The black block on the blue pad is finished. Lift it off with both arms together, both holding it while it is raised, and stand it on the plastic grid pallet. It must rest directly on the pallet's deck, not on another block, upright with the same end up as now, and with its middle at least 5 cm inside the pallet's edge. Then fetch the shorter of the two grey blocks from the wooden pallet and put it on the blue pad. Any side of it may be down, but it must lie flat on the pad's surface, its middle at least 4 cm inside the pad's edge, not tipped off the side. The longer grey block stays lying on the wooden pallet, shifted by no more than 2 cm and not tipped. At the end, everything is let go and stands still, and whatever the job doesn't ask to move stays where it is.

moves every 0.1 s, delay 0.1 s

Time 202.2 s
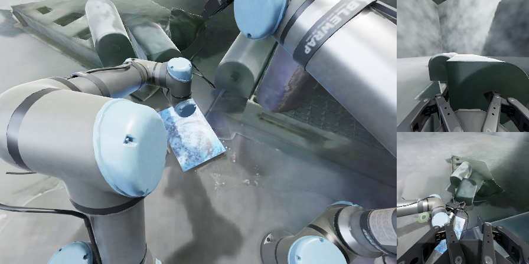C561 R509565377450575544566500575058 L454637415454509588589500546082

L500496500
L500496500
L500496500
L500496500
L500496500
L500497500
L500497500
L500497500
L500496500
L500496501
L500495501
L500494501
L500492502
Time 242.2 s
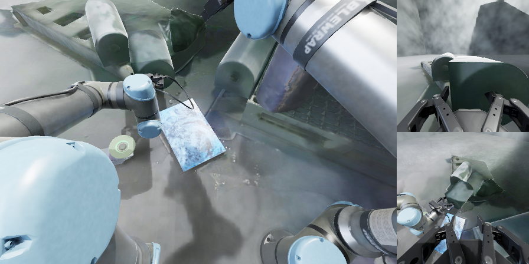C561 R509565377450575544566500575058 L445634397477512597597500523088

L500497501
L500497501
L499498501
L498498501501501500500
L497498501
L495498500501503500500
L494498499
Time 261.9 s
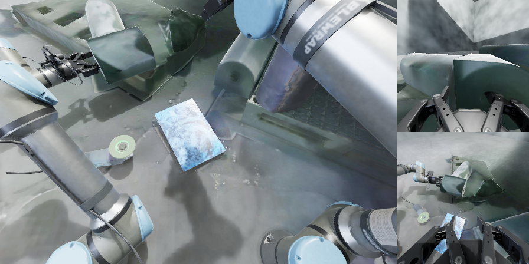C561 R509565377450575544566500575058 L393635419564517575576500435088

L502499501
L502499501
L502499501
L502499500
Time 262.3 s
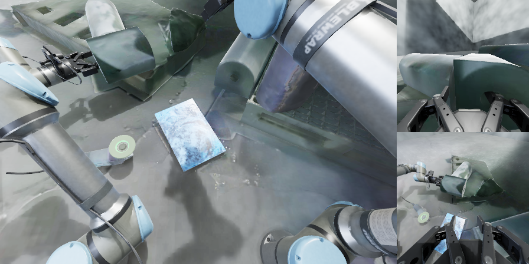C561 R509565377450575544566500575058 L393635420565517574575500434088

L503499499
L503499499
L503499499
L503499499
L503499499
L503499499
L503499499
R495502502500499501529 L503500499
R490505505499498501529 L503500499
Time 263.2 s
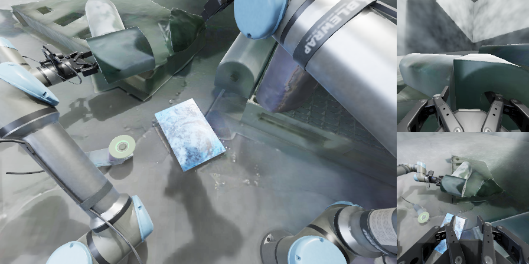C561 R509565377450575544566500575060 L393635420565516574575500434087

R488506506499498502527 L502500499
R487506507499498501514 L502500499
R487505506499498502500 L502501498
R486507508498498502500 L502501498
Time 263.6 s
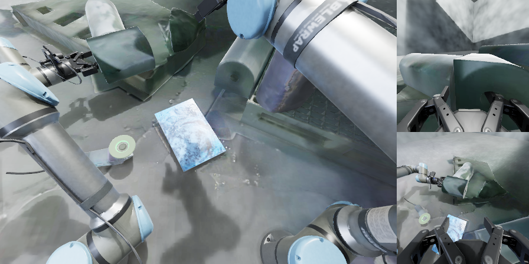C561 R504567380447574541564502577087 L393635420565517574575500434088

R485506507499498502500 L502501498
R488505507499498501500 L502500498
R488505506499498501500 L503500498
R487505507 L502501498
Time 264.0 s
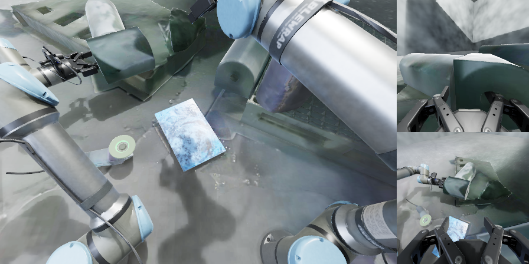C561 R500569382445574539562505579087 L393635420565517574575501434087

R486506508499498502500 L502501498
R485506508499498502500 L502501498
R485506507498498502500 L502500499
R486506508498498502500 L502501498
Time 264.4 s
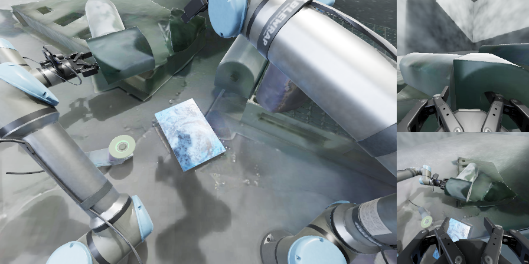C561 R495571385442573537560507580087 L393635420565517574575501434087

R490504505 L502501498
R490505505 L502500498
R490504506500499501500 L502500498
R486506507499498501500 L502501498
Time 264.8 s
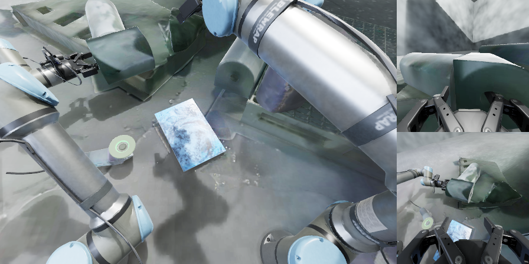C561 R491573387441572535558509581087 L392636420565517574575500434087

R485506507498498502500 L502501498
R485506507498498502500 L502501498
R485506507499498502500 L502501498
R490504505 L502500498
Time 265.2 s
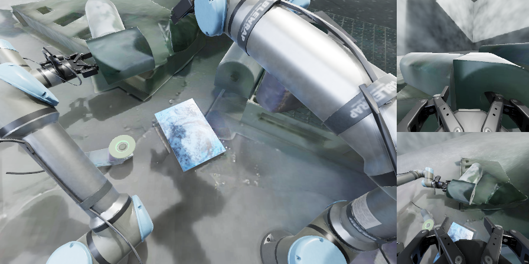C561 R486575390438572532556512582087 L392636420565517574575501434087

R489504505499498501500 L502500498
R488505506 L503500498
R485506507498498502500 L502501498
R486507507499498502500 L502501498
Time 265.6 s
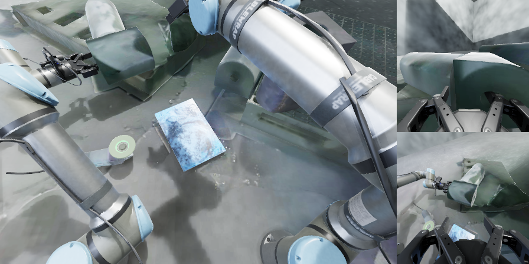C561 R482577392436571530554514583087 L392636420565517574575500434087

R485506507499497502500 L502500499
R486506508499498501500 L503500499
R490504505 L503500499
R490505505498499501500 L503500498
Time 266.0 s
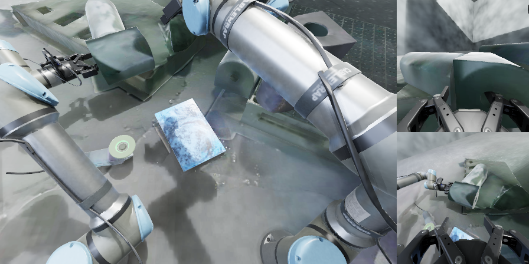C561 R478579395434570527552516584087 L392637420565517574575500434088

R489506505498498502500 L503500498
R486507508498497502500 L503500498
R487507508499498502500 L503499499
R487507508499498502500 L503500499
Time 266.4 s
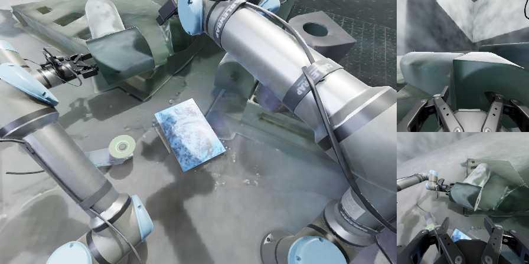C561 R474581397432569524549519585088 L392637420565517574575500434088

R486508508499498502500 L503500499
R490505505 L503500499
R491505506499498501500 L503500499
R490506506498498502500 L503500499
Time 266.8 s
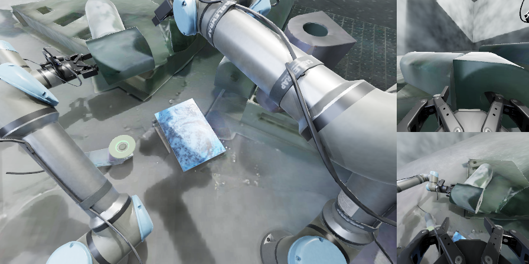C561 R470583399430568522547520586088 L392637420565517574575500434088

R487508508497498502500 L502500499
R488509509497498502500 L502501499
R488508508497498502500 L502501499
R488509509498498503500 L503500499
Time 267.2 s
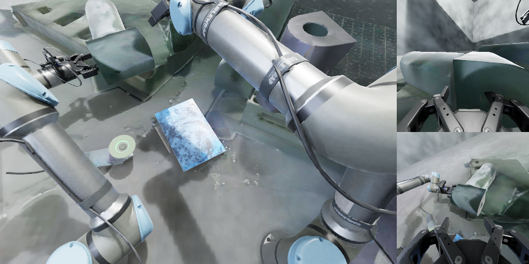C561 R466586402428567518544525586088 L392637420565517574575500434088

R492506506 L503500499
R493507507498499502500 L503500499
R492508507497498502500 L503501499
R490511509496498503500 L503501499
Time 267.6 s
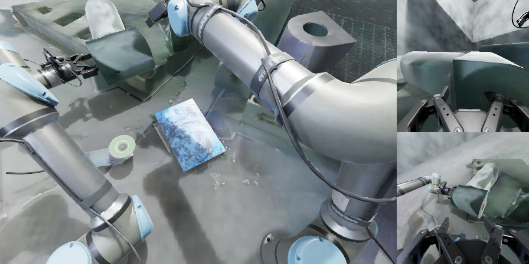C561 R463588404425565515542528586088 L392637420565517574575500434088

R490511509496498503500 L503501499
R490510509496498503500 L503501499
R490510510496498502500 L503501499
R493508507 L503501499
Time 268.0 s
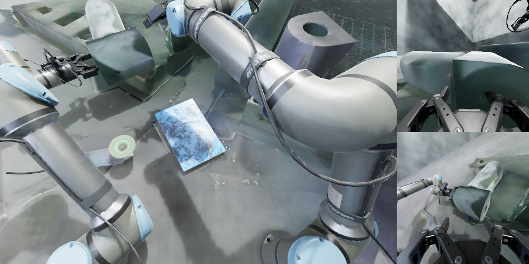C561 R459591407423563510538534586088 L392637420565516574575500434088

R494508507498499502500 L503501499
R493509507497498503500 L502501499
R491511509496498504500 L502502499
R491511510496498503500 L502502499
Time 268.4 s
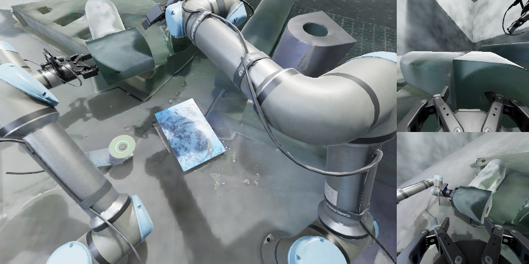C561 R456594410421560506535538586088 L392637420565516574575500434088

R492512510496498503500 L502502499
R492512510496498503500 L502502499
R495509507497499502500 L502502499
R494508506497499502500 L502503499
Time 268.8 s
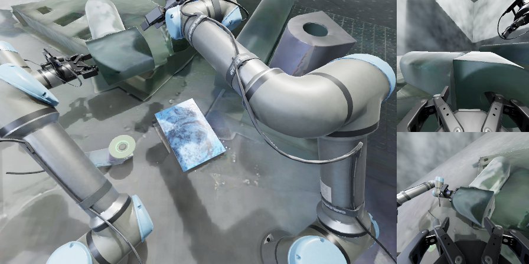C561 R453598413418558502532543585088 L392637420565516574575500434088

R493508508497498502500 L502503499
R491512509496498503500 L502504499
R492512510496498503500 L502504499
R492512509495498503500 L502504499
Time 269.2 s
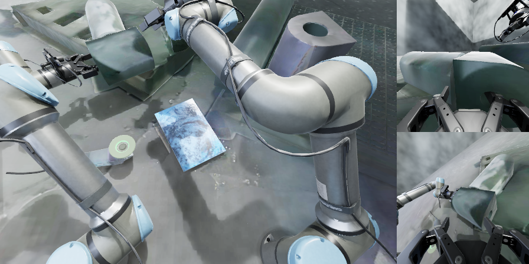C561 R451601416416555498528547584088 L392637420565516574575501434087

R492512510496497503500 L502505499
R494509507497498502500 L502505499
R495510507497499502500 L501504499
R495510507497499502500 L501502499
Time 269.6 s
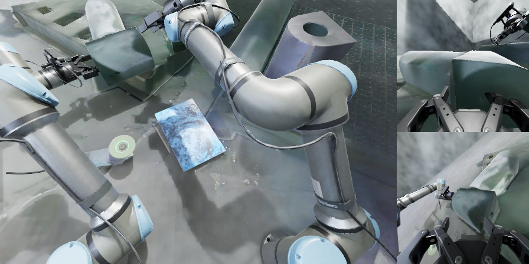C561 R448604418415552493525551582088 L392638420565516574575500434088

R493514508496498503500 L501503499
R493514508496498503500 L501503499
R493514508496498503500 L501503499
R494513509496498503500 L501503499
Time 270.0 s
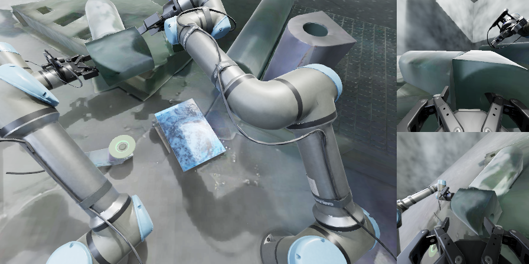C561 R446609421413548489521556580088 L392638420565516574575500434087

R496509506497498502500 L501503500
R497511505497499502500
R497512505497499502500
R496515506496499503500
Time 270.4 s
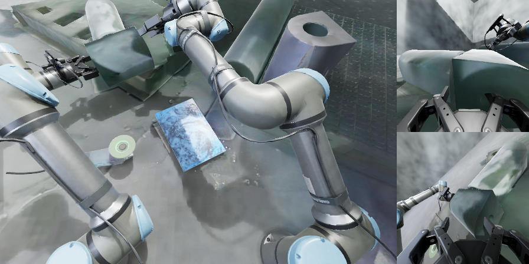C561 R444612423412545486517559579088 L392639420565516574575500434087

R497513506497498503500
R498513505497499502500
R498512505497499502500
R498509503
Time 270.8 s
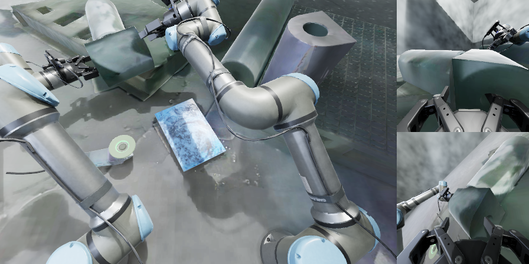C561 R443616425411542482514563577088 L392639420565516574575499434087

R499508503
R500508503498499501500
R500509503
R500508502
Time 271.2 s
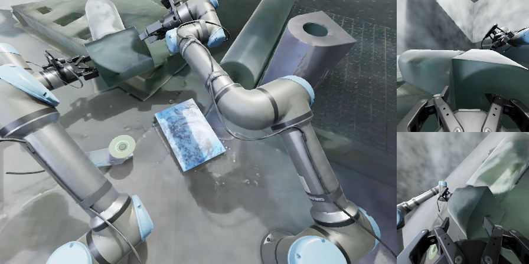C561 R443619426410540480512565575088 L392639420565516574575499434087

R500507502499500501500
R499508502
R499508502498500501500
R500506502
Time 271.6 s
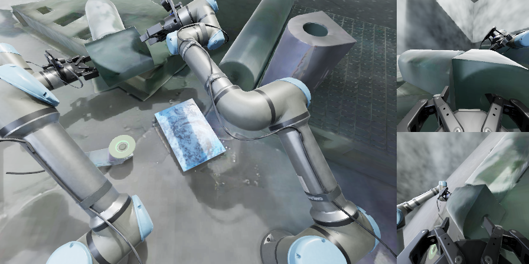C561 R442621426410539480511565575088 L392639420565516574575499434087

R500505502498499501500
R500505502
R500505502
R500505501
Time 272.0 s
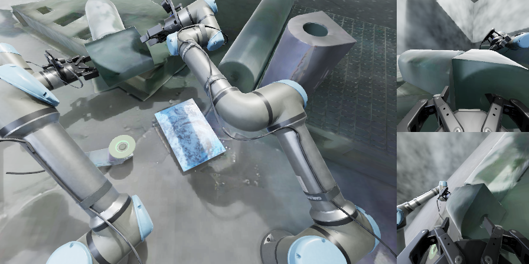C561 R442622426410537478510567574088 L392639420565516574575499434087

R501504501
R501504501
R501505501499500500500
R500503501
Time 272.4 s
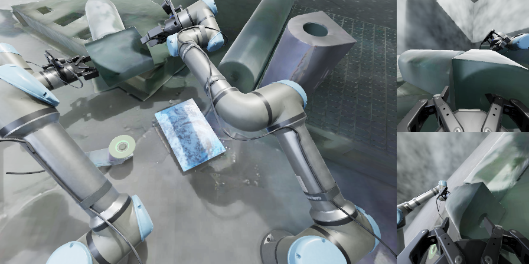C561 R442623427410537478510567574088 L392639420565516574575499434087

R500504501
R500504501499500501500
R500504501
R501505501
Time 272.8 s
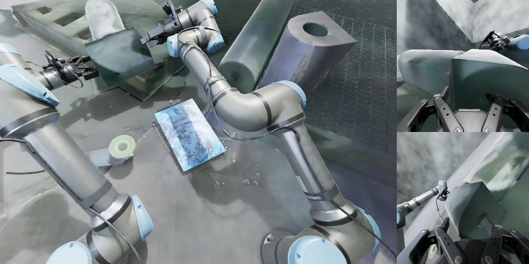C561 R442624427409536478509568573088 L392639420565516574575499434087

R501504502
R501504501
hold
hold
